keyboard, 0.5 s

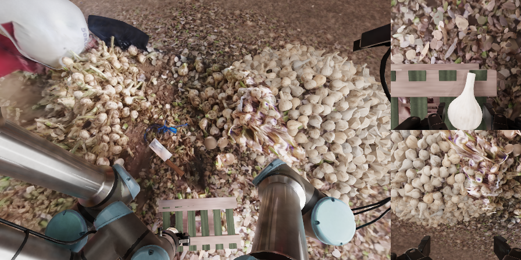R 393 328 312, -2 87 49, -100 0 -5, 88. L -100 733 -138, 0 100 0, -100 0 -4, 57. Camera 893, -2 94 33, 100 2 0

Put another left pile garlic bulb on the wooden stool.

L> r29 x1
